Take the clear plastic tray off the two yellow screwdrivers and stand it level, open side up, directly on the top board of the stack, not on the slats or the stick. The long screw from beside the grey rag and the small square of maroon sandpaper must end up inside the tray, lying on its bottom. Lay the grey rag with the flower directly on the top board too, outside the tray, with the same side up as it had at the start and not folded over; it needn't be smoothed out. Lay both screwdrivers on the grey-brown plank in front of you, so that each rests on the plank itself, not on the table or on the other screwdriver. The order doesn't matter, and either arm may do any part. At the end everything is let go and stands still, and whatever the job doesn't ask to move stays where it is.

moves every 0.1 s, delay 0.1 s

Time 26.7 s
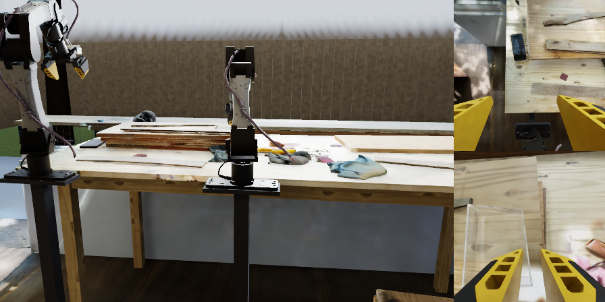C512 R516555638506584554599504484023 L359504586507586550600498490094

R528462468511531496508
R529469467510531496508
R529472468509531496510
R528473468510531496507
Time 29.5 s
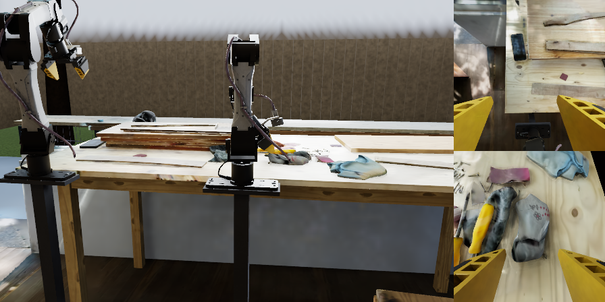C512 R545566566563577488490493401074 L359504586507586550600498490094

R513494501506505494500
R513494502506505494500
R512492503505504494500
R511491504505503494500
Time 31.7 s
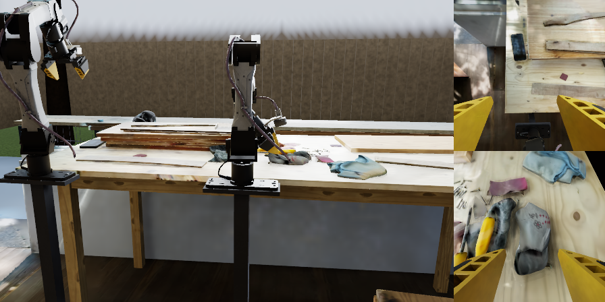C512 R549566566566574488483500401074 L359504586507586550600498490094

R500529492495500501500
R500526491495499501500
R500523492496499501500
R499521491495499501500
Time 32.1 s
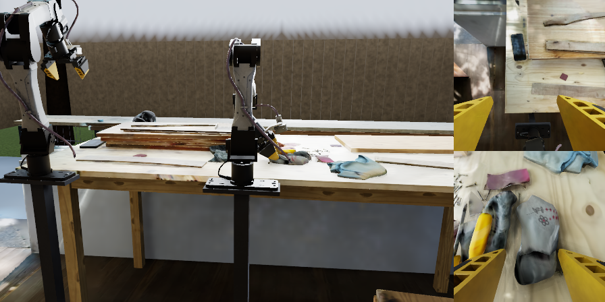C512 R549572568566574490482503402074 L359504586507586550600498490094

R499518489494499501500
R499515488493499501500
R499513488493499501495
R499513489493499501495
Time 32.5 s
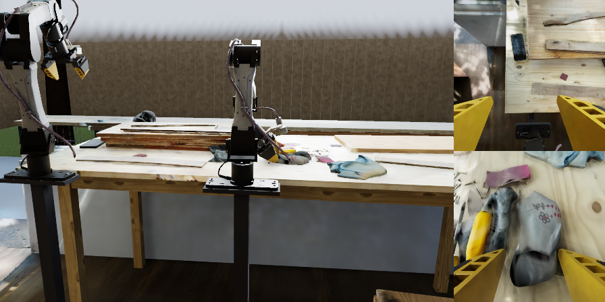C512 R549574568566574491482505402073 L359504586507586550600498490094

R499513489493499501495
R499513489493499501495
R499510490495499501495
R499506494497499501495
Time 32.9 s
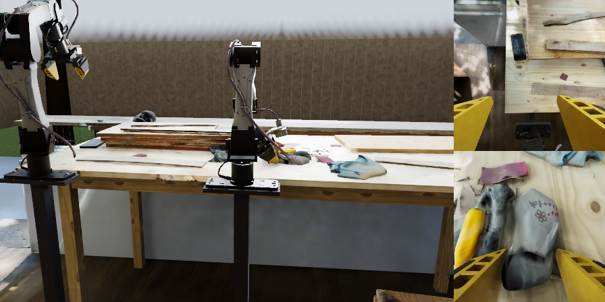C512 R550575567567574489482502402066 L359504586507586550600498490094

R498506495498500501495
R498505496498500502495
R497505497499500502495
R497505497499500502495
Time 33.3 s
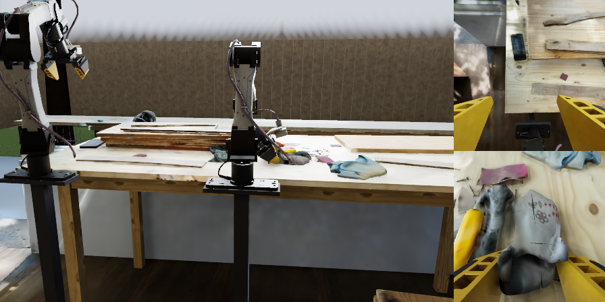C512 R550575566568573489483501401061 L359504586507586550600498490094

R497505497499500502495
R497505497499500503508
R497494503502500502500
R498483510506500502500
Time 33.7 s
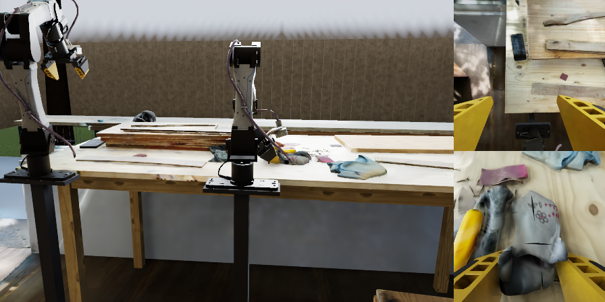C512 R550575566568573489483501401060 L359504586507586550600498490094

R498472511506500502500
R498461511506500502500
R500451515508500501500
R501445518511500499500
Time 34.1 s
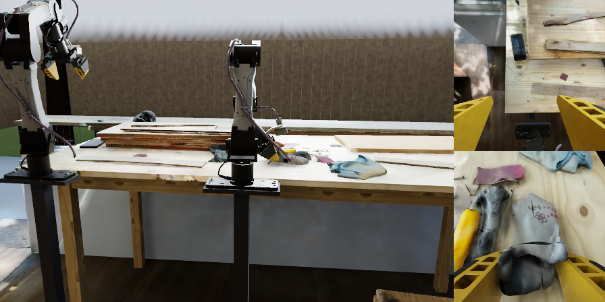C512 R549572565565574486483496402060 L359504586507586550600498490094

R502445515509500498500
R502446510507500498500
R502446506505500498500
R501445503504500498500
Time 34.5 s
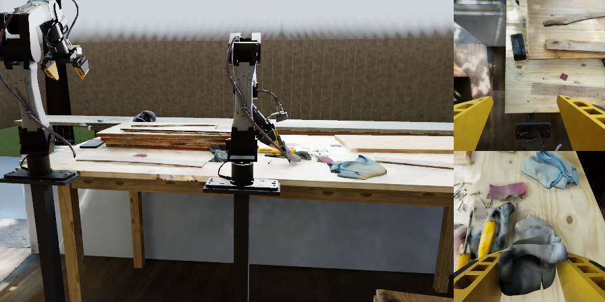C512 R549560565565575485483495402060 L359504586507586550600498490094

R502456506506500498500
R502469510509500498500
R502478509508500498500
R502479508508500498500
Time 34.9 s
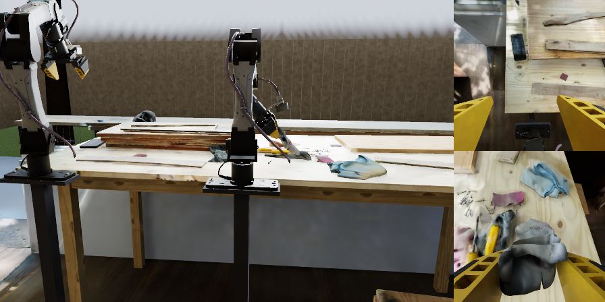C512 R549553564565575483483493402060 L359504586507586550600498490094

R502479508508500498500
R502479508507500498500
R502482507506500498500
R502488504504500498500
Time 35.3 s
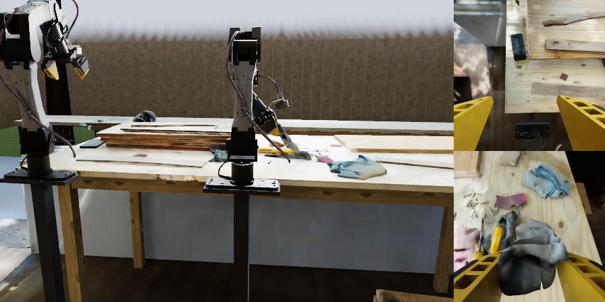C512 R549549566565575487483498402060 L359504586507586550600498490094

R501495501
R501498500
R501498500
hold
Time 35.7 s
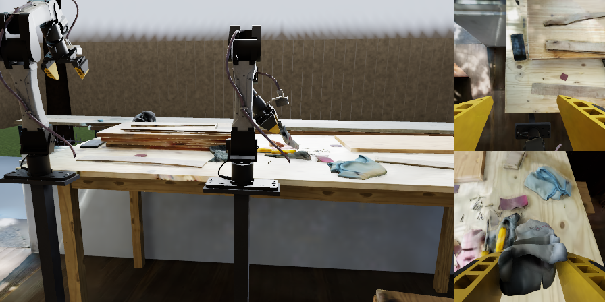C512 R549548566565575488483499402060 L359504586507586550600498490094

hold
hold
hold
hold
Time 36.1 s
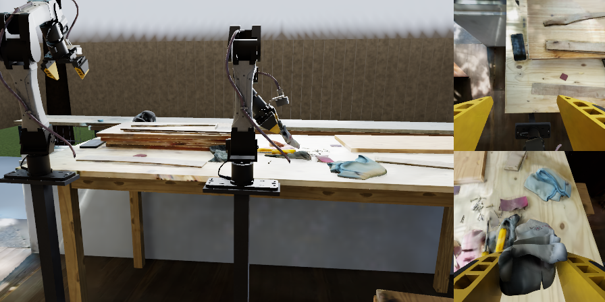C512 R549548566566574488483499402060 L359504586507586550600498490094

hold
R491492508501492500500
R483485516501484499500
R476479522500477499500
R474477525499474499500
R475478525498473499500
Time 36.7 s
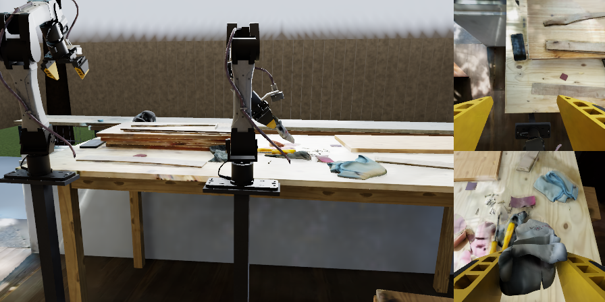C512 R543542571567574501500502400060 L359504586507586550600498490094

R475479524497472498500
R474480524496471498500
R474481524496471498500
R473483525496471497500
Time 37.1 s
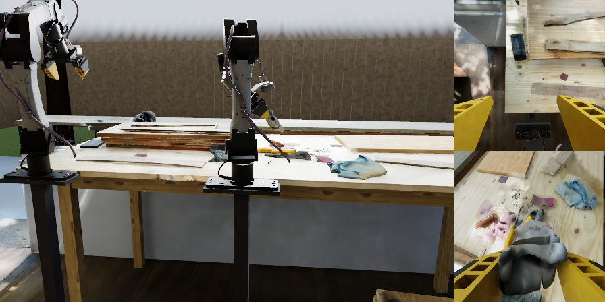C512 R536536578566573518524503403060 L359504586507586550600498490094

R471486525496471498500
R471490524496470498500
R471493523496470499500
R470497521495470499500
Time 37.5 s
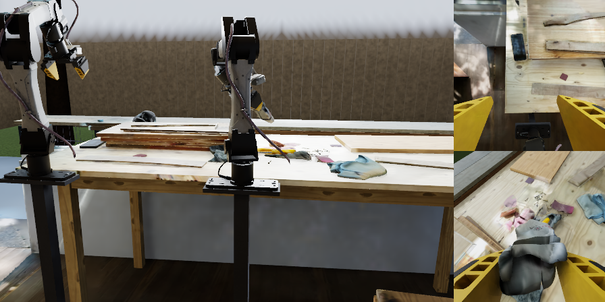C512 R529529587561570537549504413060 L359504586507586550600498490094

R469503519494469498500
R468508519493468498500
R467512517492468498500
R466513518492468498500
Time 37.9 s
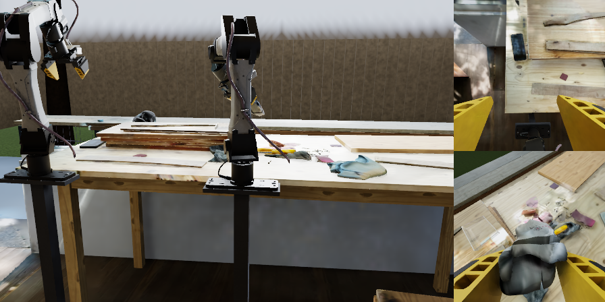C512 R521525595550568554570505429060 L359504586507586550600498490094

R465513518493467498500
R464514519494467498500
R463515518493467498500
R462516518494467498500
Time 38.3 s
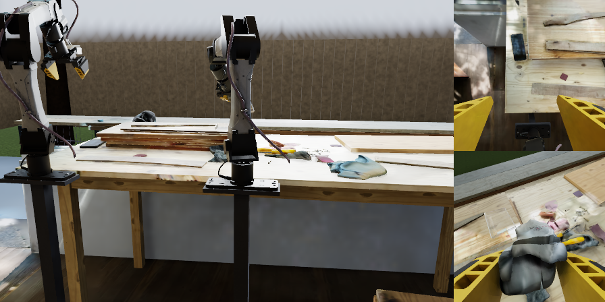C512 R514524602535567565587503451060 L359504586507586550600498490094

R461516520494466498500
R461518522494466499500
R460520523494466499500
R459516526496466500500
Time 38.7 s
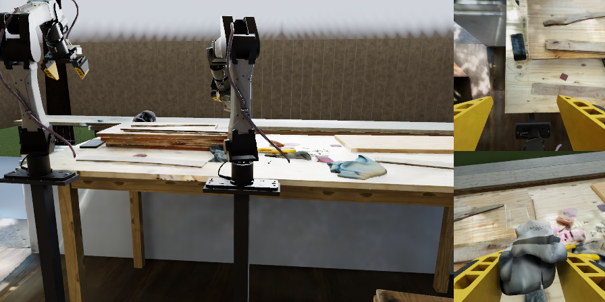C512 R505525608517568571597500477060 L359504586507586550600498490094

R459511526498465500500
R460510526499466501500
R462511525499466501500
R462512525498466501500
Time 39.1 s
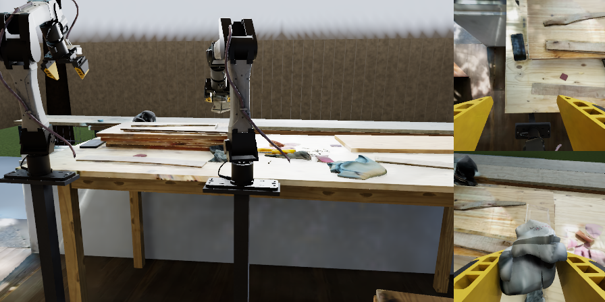C512 R495525615496568573600500505060 L359504586507586550600498490094

R461511525499466501500
R461511524499466502500
R461513521499466502500
R462513521499466502500
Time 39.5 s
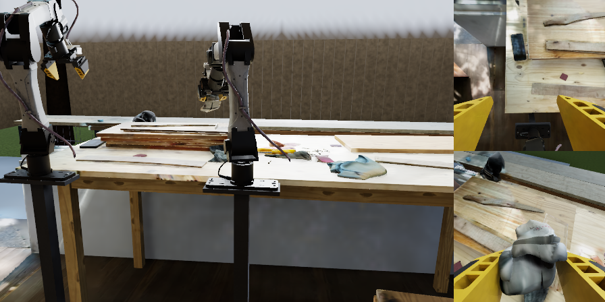C512 R486525624477568570595499533060 L359504586507586550600498490094

R462513520499465502500
R460512522502468504500
R458512523504471507500
R457513523505474509500
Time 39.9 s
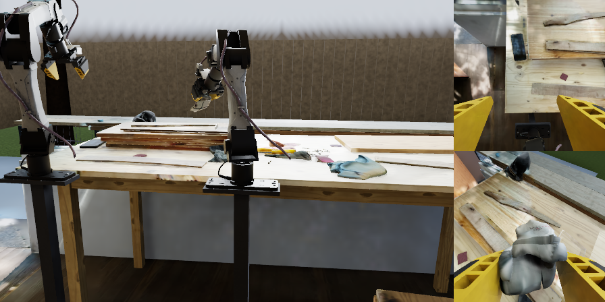C512 R477525632458567561582499557060 L359504586507586550600498490094

R455514523506475510500
R454514524506476511500
R453514523506477512500
R451514522506477512500
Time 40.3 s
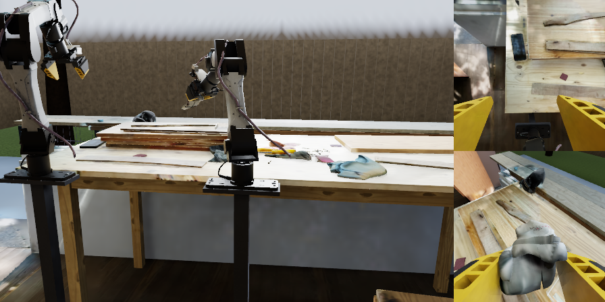C512 R467526643441557558570499571060 L359504586507586550600498490094

R450514520506476512500
R461514510504481509500
R474516499500486506500
R486527494496490501500
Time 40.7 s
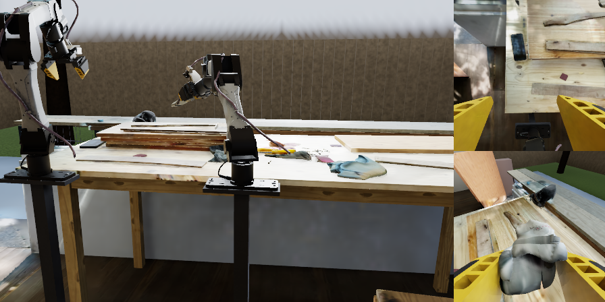C512 R458526650431549553561499579060 L359504586507586550600498490094

R492535495495491497500
R501544493493492494500
R510549492492493492500
R517545491492494492500
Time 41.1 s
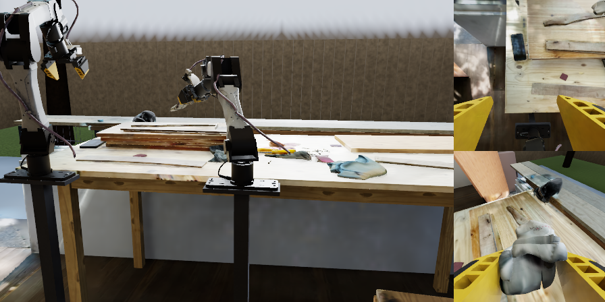C512 R457531647431554548558501582060 L359504586507586550600498490094

R524543492493495491500
R527544494493496491500
R526547494493496491500
R515540496495495494500
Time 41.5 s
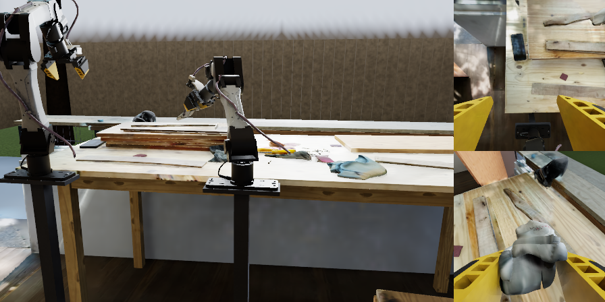C512 R465538644437564543557501582060 L359504586507586550600498490094

R511542495494495495500
R510546493492495495500
R510546493492496496500
R508540496494496498500
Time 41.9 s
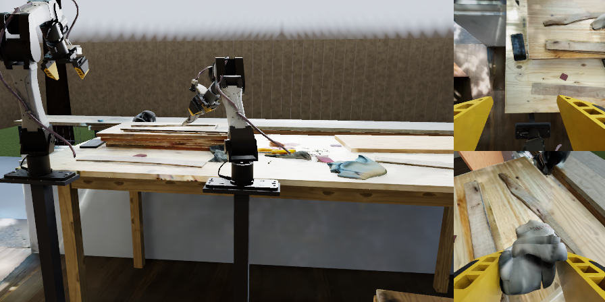C512 R470542643441570541556499583060 L359504586507586550600498490094

R507538496494497499500
R505538495494497500500
R504539494493496500500
R504535495494496500500
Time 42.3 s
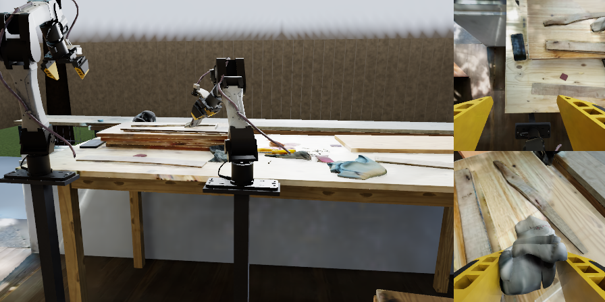C512 R473547643444573539556499583060 L359504586507586550600498490094

R504532495495496501500
R504533495495497501500
R504535494494497501500
R502530494495497501500
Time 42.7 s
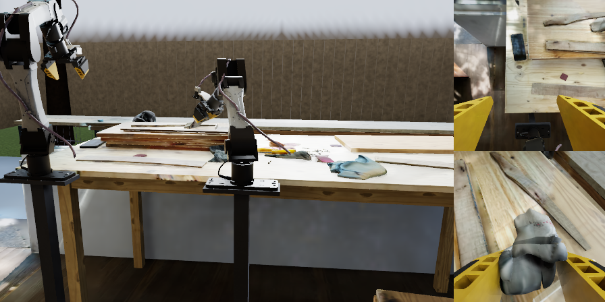C512 R475550642445574538556499583060 L359504586507586550600498490094

R499525496496497502500
R498523496496497502500
R498521496497497502500
R498521496497497502500
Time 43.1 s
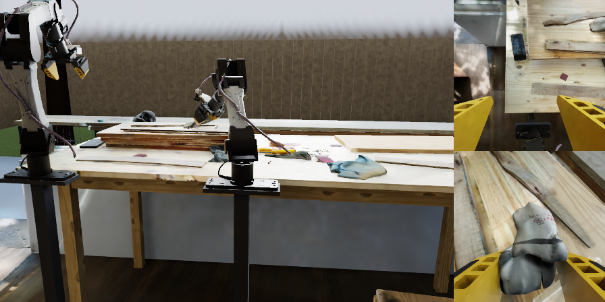C512 R475552642446575538556499583060 L359504586507586550600498490094

R498521496496497503500
R498515496497497503500
R497512497497497503500
R497511497498498502500
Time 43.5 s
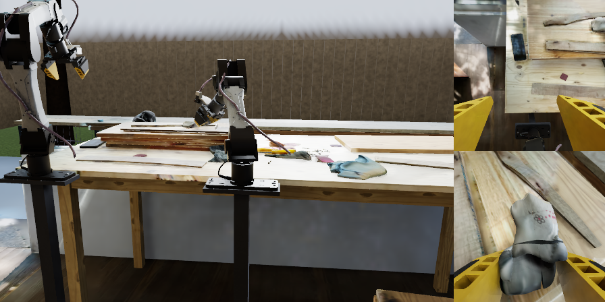C512 R476554641445575536555500584060 L359504586507586550600498490094

R497508498
R498503499
R498499500
hold
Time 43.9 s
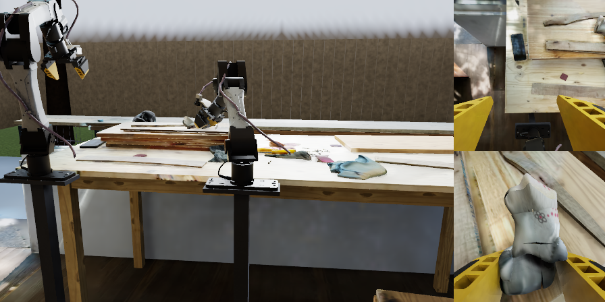C512 R475557641443575534554503584060 L359504586507586550600498490094

hold
hold
hold
hold
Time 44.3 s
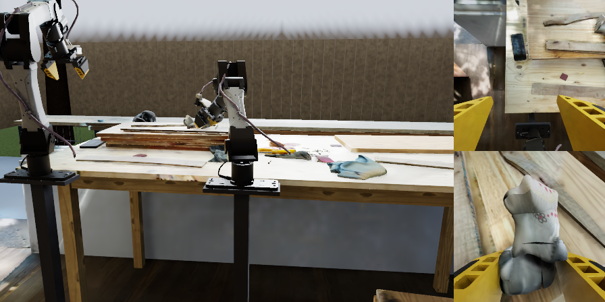C512 R475557641443575534554503584060 L359504586507586550600498490094

hold
hold
hold
hold
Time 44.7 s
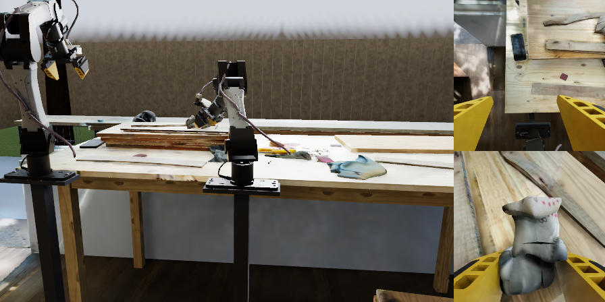C512 R475557641443575534554502584060 L359504586507586550600498490094

hold
hold
R495482510505500500500
R490465520510500501500
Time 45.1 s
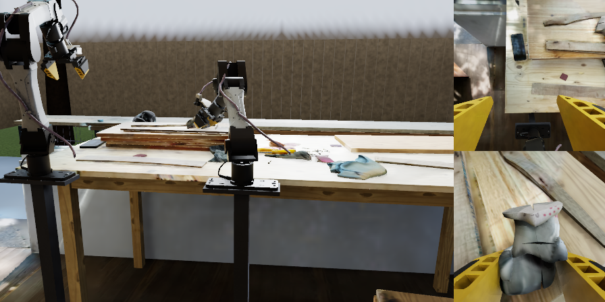C512 R475557641443575534554502584060 L359504586507586550600498490094

R483458518510500505500
R475460508507500509500
R469467499503500513500
R466466495501500515500
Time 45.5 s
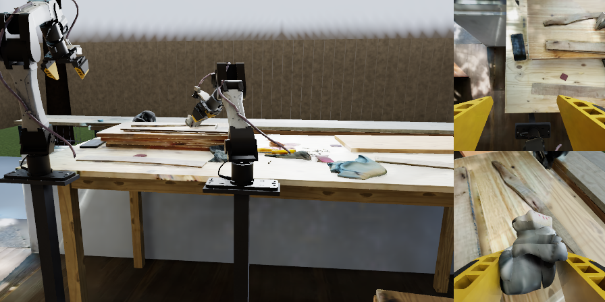C512 R471548647440569541554496584060 L359504586507586550600498490094

R476470492499500511500
R486466493501500508500
R493464496503500505500
R496465497503500504500
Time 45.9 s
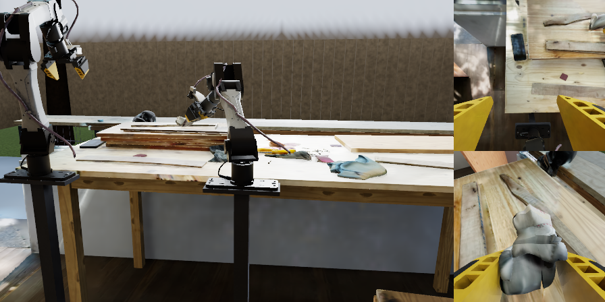C512 R464549646434565539553503584060 L359504586507586550600498490094

R497466497504500503500
R497465498505500503500
R498467499505500502500
R498475499504500502500
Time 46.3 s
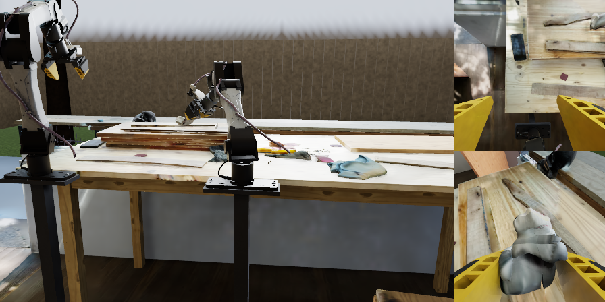C512 R464545645433563540554504584060 L359504586507586550600498490094

R498489500
hold
R499505501
R499505501
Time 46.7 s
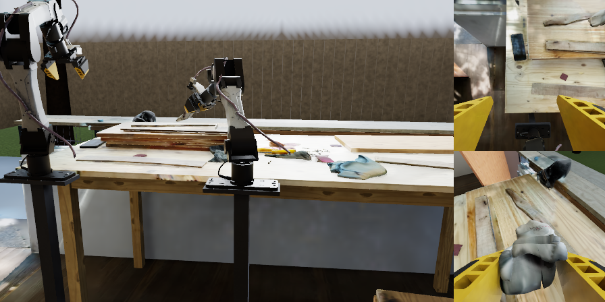C512 R464539645432561542554502584060 L359504586507586550600498490094

R500505501
R500505501
R500505501
R500505500
R500505500
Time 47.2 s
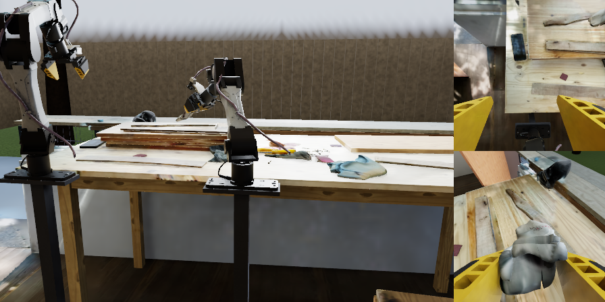C512 R464539645432560542554502584060 L359504586507586550600498490094

R500505500
R500505500
R501505500
R501505500
R500505500
R501505500
R501505500
R501505500
R508514498498500497500
R515523495496500496500
R521528494496500495500
R523525495498500494500
R523513498501501495500
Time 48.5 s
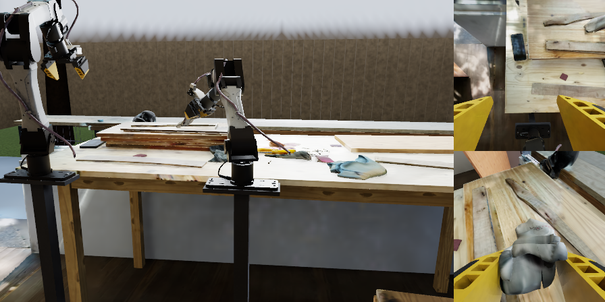C512 R465548643433565537553506585060 L359504586507586550600498490094

R522505500503501496500
R518500500504500498500
R516495500504500498500
R515490500505500499500
